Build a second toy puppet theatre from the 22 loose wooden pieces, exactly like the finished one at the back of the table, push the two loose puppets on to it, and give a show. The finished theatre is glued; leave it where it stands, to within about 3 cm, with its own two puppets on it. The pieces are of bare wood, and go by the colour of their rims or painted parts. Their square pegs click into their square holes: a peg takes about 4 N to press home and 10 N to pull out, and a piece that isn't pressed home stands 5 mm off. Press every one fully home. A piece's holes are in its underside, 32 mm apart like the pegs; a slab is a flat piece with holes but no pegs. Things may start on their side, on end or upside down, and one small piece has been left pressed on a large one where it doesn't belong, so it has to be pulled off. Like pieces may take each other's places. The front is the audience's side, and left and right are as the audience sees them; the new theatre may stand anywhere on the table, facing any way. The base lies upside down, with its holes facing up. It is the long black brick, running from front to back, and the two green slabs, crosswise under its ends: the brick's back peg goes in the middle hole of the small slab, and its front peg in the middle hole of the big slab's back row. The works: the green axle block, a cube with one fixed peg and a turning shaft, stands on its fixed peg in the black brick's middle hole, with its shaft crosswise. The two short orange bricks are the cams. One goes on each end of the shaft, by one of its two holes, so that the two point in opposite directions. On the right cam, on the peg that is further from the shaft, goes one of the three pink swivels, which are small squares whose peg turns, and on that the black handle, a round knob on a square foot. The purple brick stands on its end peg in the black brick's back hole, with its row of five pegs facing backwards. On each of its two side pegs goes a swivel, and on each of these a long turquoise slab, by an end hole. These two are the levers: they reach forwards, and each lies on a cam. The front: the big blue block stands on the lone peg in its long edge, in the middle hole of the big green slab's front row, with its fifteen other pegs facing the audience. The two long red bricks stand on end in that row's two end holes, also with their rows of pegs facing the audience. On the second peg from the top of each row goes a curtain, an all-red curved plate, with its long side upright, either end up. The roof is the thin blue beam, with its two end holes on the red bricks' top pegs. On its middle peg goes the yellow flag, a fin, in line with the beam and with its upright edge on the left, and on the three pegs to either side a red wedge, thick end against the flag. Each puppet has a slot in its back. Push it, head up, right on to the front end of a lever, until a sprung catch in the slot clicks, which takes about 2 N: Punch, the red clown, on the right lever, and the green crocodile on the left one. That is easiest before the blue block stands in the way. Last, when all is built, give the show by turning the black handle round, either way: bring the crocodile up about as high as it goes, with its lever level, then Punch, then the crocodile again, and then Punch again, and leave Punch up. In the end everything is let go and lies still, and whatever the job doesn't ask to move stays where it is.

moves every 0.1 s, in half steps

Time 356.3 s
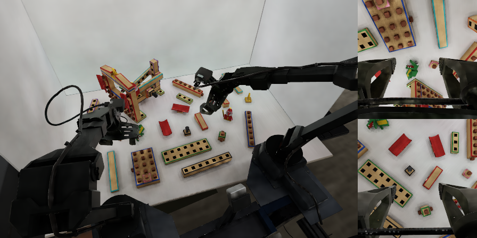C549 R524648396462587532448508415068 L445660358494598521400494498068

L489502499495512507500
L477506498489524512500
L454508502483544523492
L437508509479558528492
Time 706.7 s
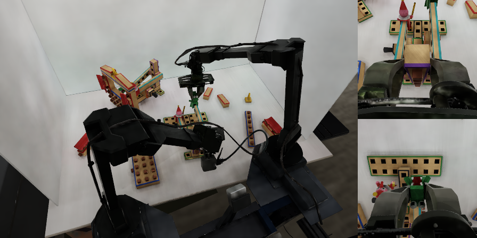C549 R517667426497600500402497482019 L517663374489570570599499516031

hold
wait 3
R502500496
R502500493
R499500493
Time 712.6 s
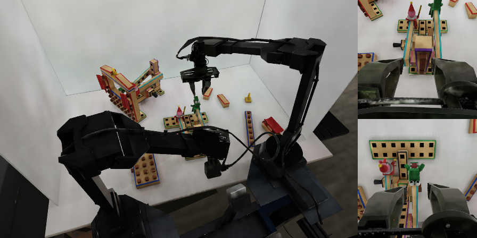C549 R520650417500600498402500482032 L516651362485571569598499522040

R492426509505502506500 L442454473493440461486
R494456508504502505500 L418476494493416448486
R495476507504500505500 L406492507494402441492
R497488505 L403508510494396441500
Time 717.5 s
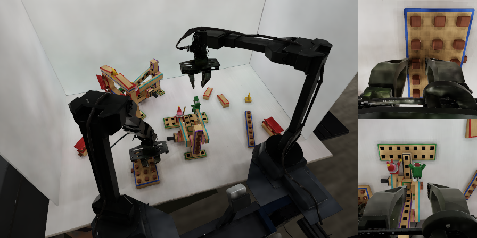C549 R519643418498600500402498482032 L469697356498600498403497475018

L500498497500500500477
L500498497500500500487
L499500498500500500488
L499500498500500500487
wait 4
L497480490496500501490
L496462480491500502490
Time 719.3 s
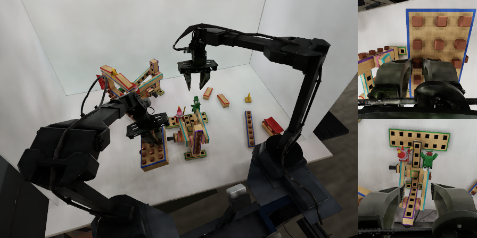C549 R514640411489598484405485474050 L482656358535593495407534488013

R422476425431472546518 L554360541532518454490
R417476416422468554505 L544372536533518461490
R421474415417472560500 L532400531528514471490
R427472418412476563500 L521422527524508479490
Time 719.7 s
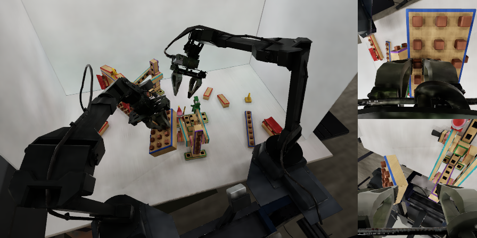C549 R500637396469573439422444472061 L489640361554584503416554502013

R433476431423484558500 L511448522516504488490
R436484441435492550500 L506464519513502494490
R453500448461498531500 L503472516510502497490
R468516451479500513500 L502474514510502497490
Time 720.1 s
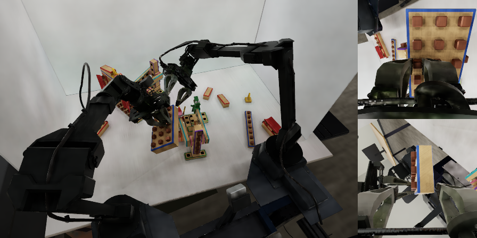C549 R491635387458541419441420490061 L490637362556583504417556504013

R481516463490500503500 L502476514510502497490
R492510478493498501500 L502476514509502498490
R497506487 L500482513507500499490
R498504489 L502486509507500499490
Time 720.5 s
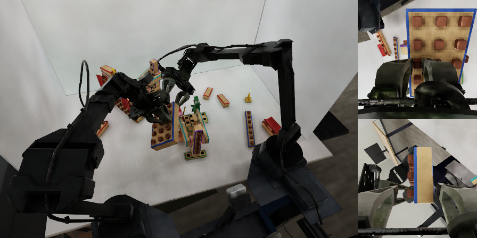C549 R489636385457540419441419491061 L490635364557582507418557507013

R498506489 L501494504
R499506490
R499504493
R499502496
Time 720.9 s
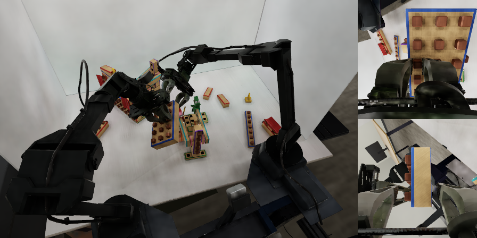C549 R489636383458538418442419492061 L490634364557582508418557507013

hold
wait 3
R493506485503502500500
R486514472
R480516459
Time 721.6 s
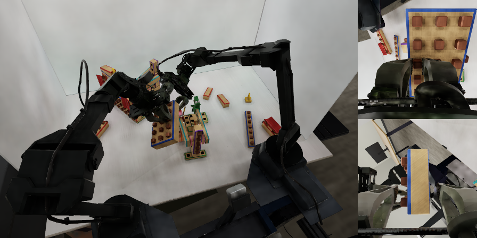C549 R488639381458538418441420493061 L490634364557582508418557507013

R478512453
R485508461
R488502468
R494494484
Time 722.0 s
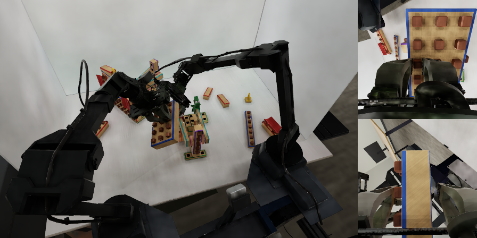C549 R485643373458538417441420493061 L490634364557582508418557507013

R498490494
R500488500
R498488501
R498488501
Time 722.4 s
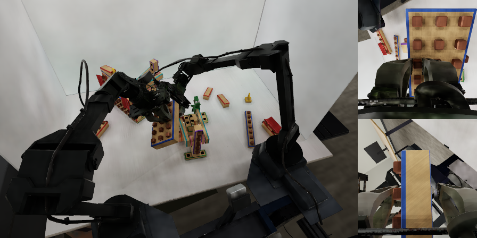C549 R485643373458538418441420493061 L490634364557582508418557507013

R498486501
R498490501
R500494500
hold
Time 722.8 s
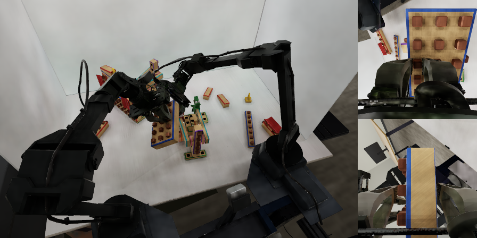C549 R485641373457539418442419492061 L490634364557582508418557507013

hold
hold
hold
R500502500500500500460
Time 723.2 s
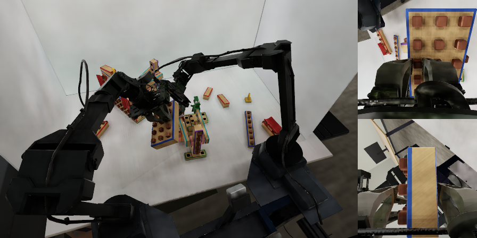C549 R485641373457539418442419492054 L490634364557582508418557507013

R500502500500500500460
R500502500500500500460
R501502502499500498460
R503502500499500498460
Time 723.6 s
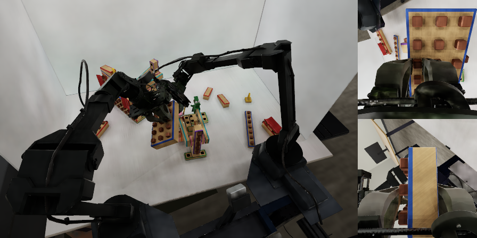C549 R485641373457538418442419493043 L490634364557582508418557507013

R501502502500500500460
L500500500499500498514
L500498500500500500514
L499500498500500500511
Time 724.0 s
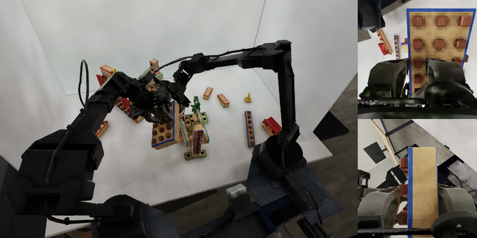C549 R485641373457539418441419492043 L490634364557582508418557507025

hold
hold
hold
R500506518506512498490 L483486493494500500500
R503512537515524495490 L470470484492500499500
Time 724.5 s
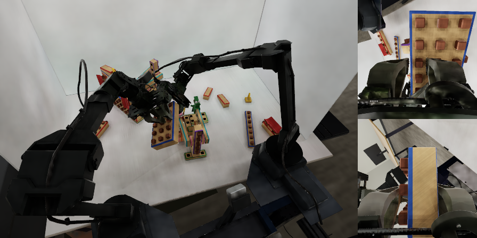C549 R485643374455541420441420492043 L489633363557582506418557507025

R509510547520528493490 L449442483494498502500
R516504552520530493490 L437424485
R521504555522532492490 L413434475501486526500
R524506559522532492490 L395452464501476547500
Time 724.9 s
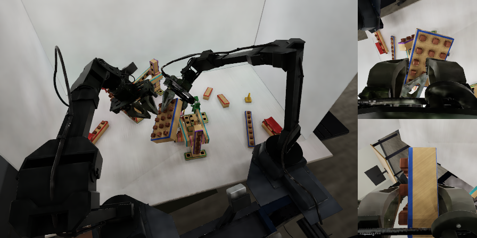C549 R487645382444551435436423494043 L476622359550587507413550501025

R530506575528540492490 L378476457498470562500
R537510586531546490490 L366492457495468568500
R551506612535556488490 L374506455493470562500
R561502627538562489490 L386514450490474556500
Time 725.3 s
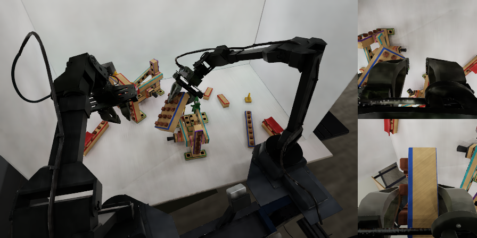C549 R494646398433564463431428500043 L455620351513599511402514484025

R568492640536566490490 L415516457490480540500
R567484643530566492490 L440518464491486529500
R557480646519564497490 L466516479493492517500
R551478648507562502490 L485514489494496508500
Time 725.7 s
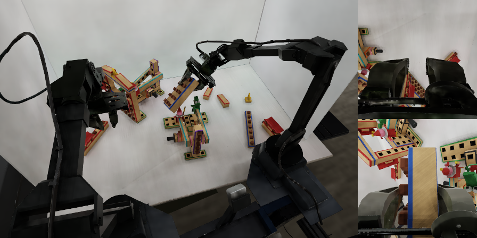C549 R505644422428570500431430518043 L446620346496599509403499478025

R539494638485560507490 L495512494494498502500
R527514627467558510490 L496512495
R522556587441552514490 L497512497
R519584552425548514490 L497512497
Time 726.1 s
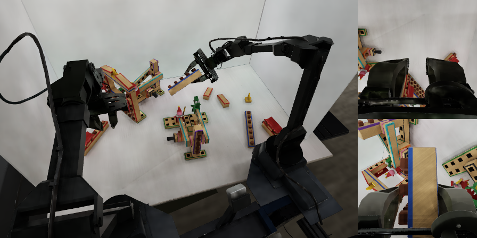C549 R510650439426567507448436557043 L445621345496600509403498477025

R517598514417542516490 L497510497
R515600493417538516490 L499506498
R516588481422534514490 L498502501
R518582472428530512490
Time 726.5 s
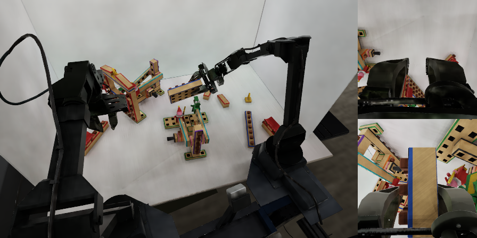C549 R512665438420560494467465588043 L445622345496600507403497477025

R515572469440526510490
R514564470446524507490
R508566472461516504490
R501570473476510502490
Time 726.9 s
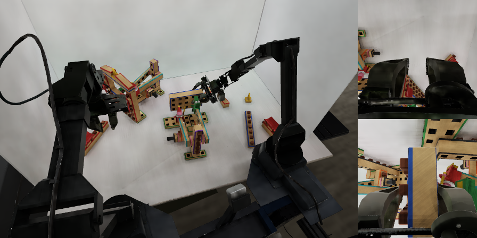C549 R514678433416553487481494598043 L445622345496600507403497477025

R499566477486504502490
R499560480492502499490
R500538484494500500490
R501520489
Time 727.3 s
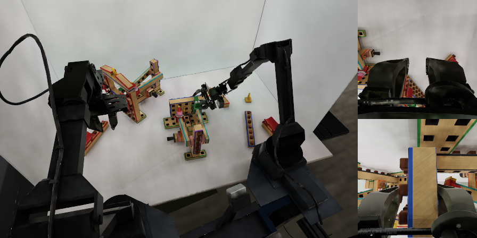C549 R514685431415552487483497599043 L445622345496600507403497477025

R500510487
R500508487
R500508487
R499506490
R499506490
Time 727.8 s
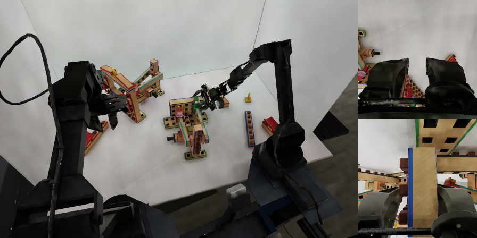C549 R514686431415552487483498599043 L445622345496600507403497477025

R499502493
R499502493
hold
hold
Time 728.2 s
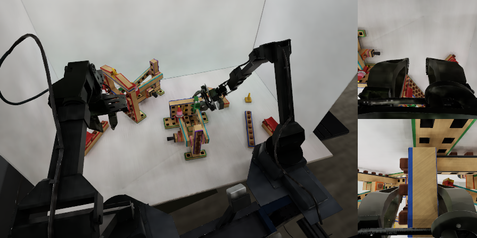C549 R514687430416552486483499598043 L445622345496600507403497477025

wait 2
R500500500
R497502497
R499502496
R499504496
R500504497
R502504499
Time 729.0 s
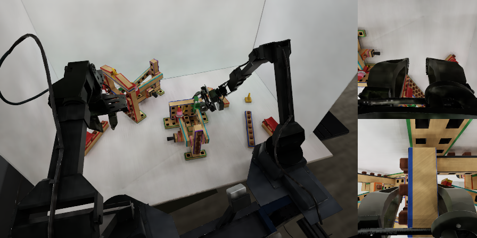C549 R514687429416551485483500599043 L445622345496600507403497477025

R502504499
R500504500
R500504500
R502504499
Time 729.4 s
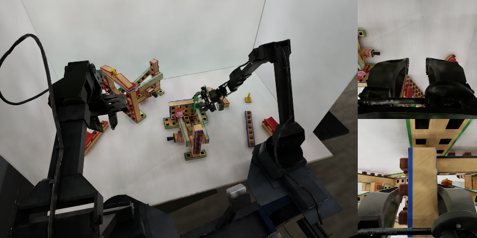C549 R514687429415551486483500599043 L445622345496600507403497477025

hold
hold
hold
R500504500
R500504500
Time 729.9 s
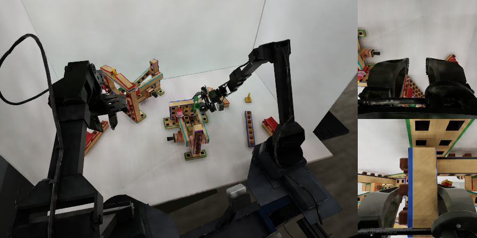C549 R514688429415552486483499599043 L445622345496600507403497477025

hold
R500504500
hold
R498504501
hold
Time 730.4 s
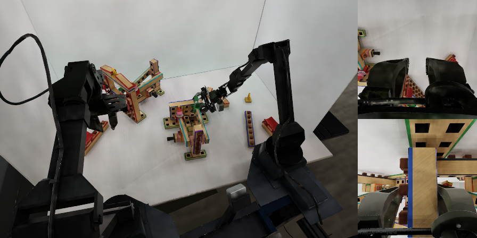C549 R514688429415552486483499599043 L445622345495600507403497477025

R500504500
hold
R498504501
R500506500
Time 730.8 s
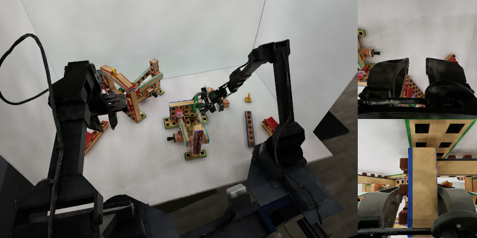C549 R514688429415551486483499599043 L445622345495600507403497477025

R498506501
R500506503
R501508502
R501508502
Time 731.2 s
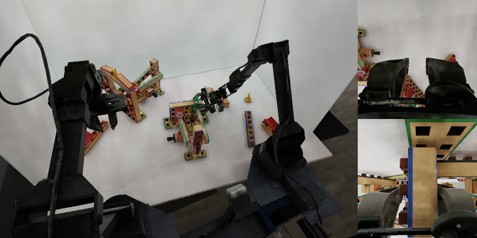C549 R514689428415551486483499599043 L445622345495600507403497477025

R500502503
R500500506
R498498504
R500500503
R500498503
R500498503
hold
R502508499
R503514495502500499490
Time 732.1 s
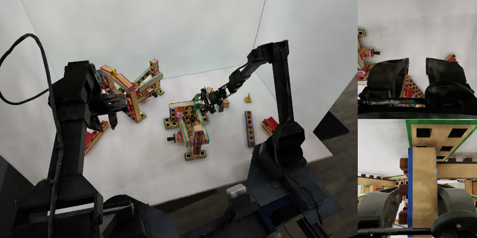C549 R514690428416552486483499598043 L445622345495600507403497477025

R505518493
R506522492499500496490
R506524489
R506524489498500494490
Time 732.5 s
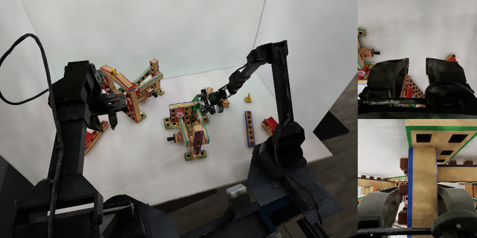C549 R514691428415552486483498599043 L445622345495600507403497477025

R510522487498500494490
R511526485496500493490
R510526487496500493490
R510526487496500493490
R510524487498500494490
R510524487498498494490
R506516489499500496490
R503508495
R502504496499500498490
R499498498500502500490
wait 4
R502500499
R500502500
hold
hold
R500500500502500499514
R500500500502500499514
R502502499500500500512
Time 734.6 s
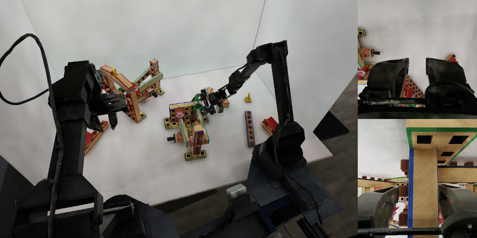C549 R514692428416552487483498599055 L445622345495600507403497477025

hold
hold
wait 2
R524488506 L485500492497510505500
R543478510498502501500 L471498485494522508500
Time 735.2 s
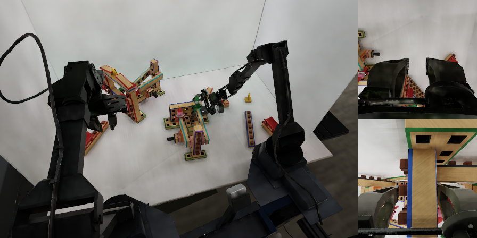C549 R514691428415552486483498599055 L445622345495600507402496479025

R560466514 L444508503486534512518
R565458520 L427518526481542514518
R565456520 L418536573479538513517
R565456518 L418546607481532509508
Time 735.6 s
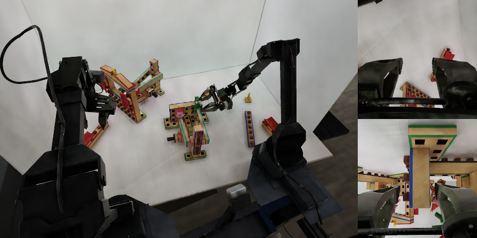C549 R524686430415551486483499599055 L433625349489599498401489504046

R560446514500500500500 L423562625483526504500
R554436511498500501500 L424568626484522500500
R517400507500498500500 L426580622486518499500
R480368501500496500500 L426588616489518499500
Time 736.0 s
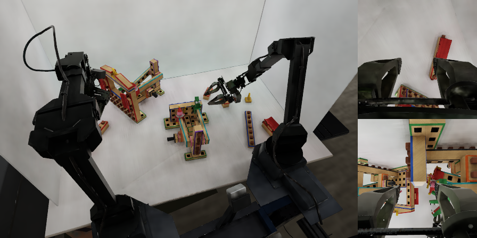C549 R533675431415551485483501599055 L420639372487598488403490520050

R461358497503496497500 L430600608489516499500
R455362497506498498500 L431604601492516499500
R469394503509500498500 L438608588492514499500
R481420509508502501500 L442610576493514498500
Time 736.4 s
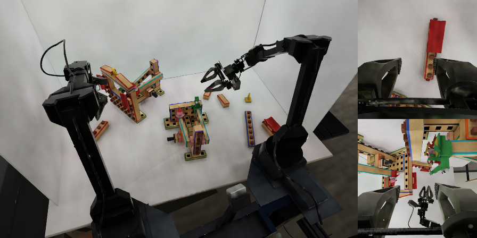C549 R527652429416552484482501598055 L408663391488597480405495532050

R491454511507502499500 L450602561496512498500
R495474512506502500500 L457596551496512498500
R495486512 L460586542497510500500
R495490512 L466580537499508498500
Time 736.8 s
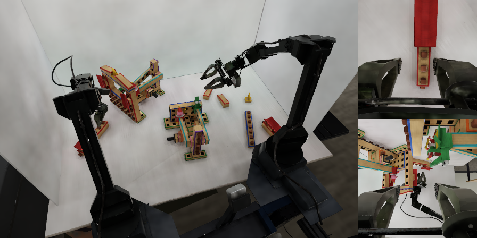C549 R526648429416552485483500599055 L401684399489596475408499538050

R495490512 L474556522
R495490512 L484536509501502502500
R495492510 L490506506
R497494505 L494490505
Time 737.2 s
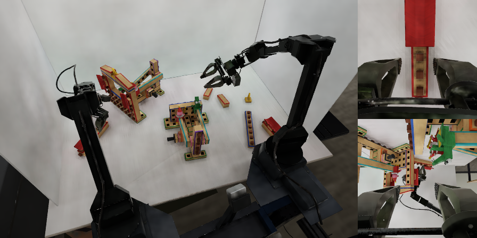C549 R526647430416552486483499599055 L399693400489596474408500540050

R498496504 L494478508
L494478508
L495478507
L495478507
L495478507
L497478505
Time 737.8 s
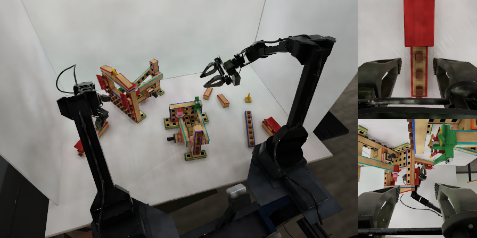C549 R526647430415552486483498599055 L399693400488596474408499540050

L497480505
L497488503
L498494501
hold
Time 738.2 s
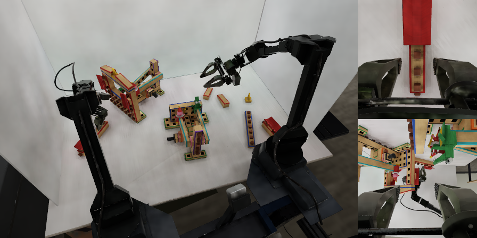C549 R526647430415552487483498599055 L399691401488596476408498540050

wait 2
L497516500
L493530498503500500500
L492548494
L494566484
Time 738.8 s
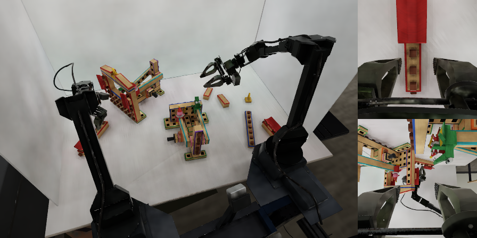C549 R526647430415552487483498599055 L397692402487597479408496540050

L501572473495498497500
L505570469492498497500
L506552474492498497500
L507538478492500497500
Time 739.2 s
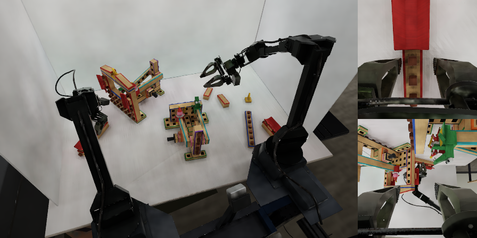C549 R526647430415552487483498599055 L396699400487597479408496540050

L506528482493500498500
L507526483493498498500
L507526483495498497500
L507526483495498497500
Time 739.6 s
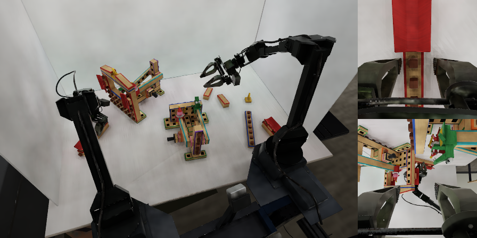C549 R526647430415552487483498599055 L397701399487597478408497540050

L505520488
L503512492
L503506497
L502504499
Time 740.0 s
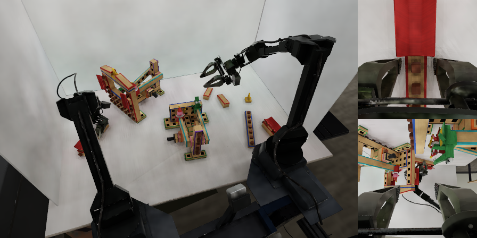C549 R526647430415552487483498599055 L397703398488596476408498540050

hold
hold
hold
hold
L501498502500500500460
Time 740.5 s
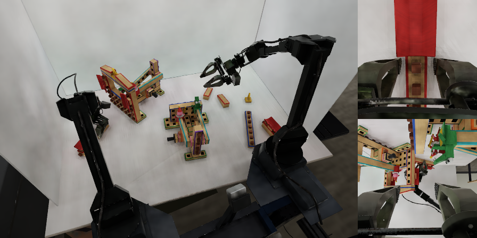C549 R526647430415552487483498599055 L397703398488596476408498539043

L500500500500500500460
L500500500500500500464
L501500502500500500470
L500500500500500500470
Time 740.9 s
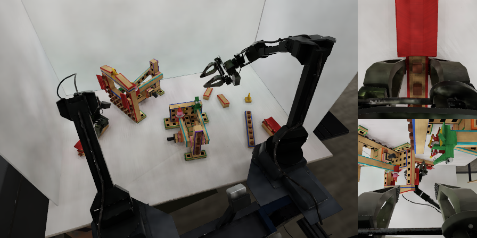C549 R526647430415552487483498599055 L397703398488596476408498539031

L500500500500500500470
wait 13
L502478496497500500490
L502456490496500498490
R499500498 L510424487496490495490
R497500497502498499500 L516396488498480494490
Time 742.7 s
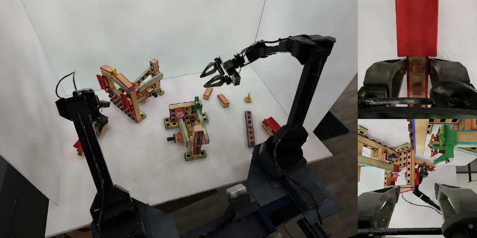C549 R526647430416552487483498599055 L399697396491596472407502536031

R482498489513486500500 L541394478495452485490
R469496479523472502500 L562402468495430478490
R447490469542450503500 L578416465489416472490
R432488461556436504500 L588426467484412469490
